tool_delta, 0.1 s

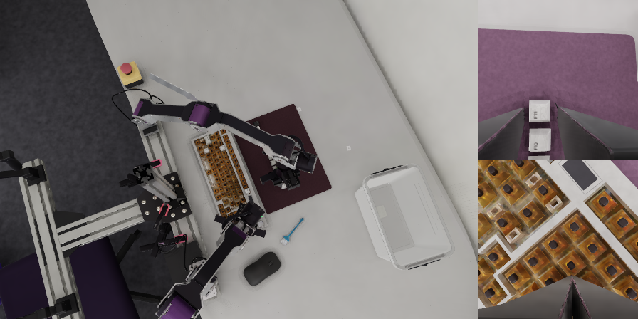R 12 1166 76, 8 96 25, 95 0 -31, 0. L 159 1165 204, 11 94 -32, -93 -2 -37, 24. Camera 1201, 0 97 24, 100 0 0

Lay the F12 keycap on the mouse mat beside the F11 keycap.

R498500502500499500500 L503526477503501501500
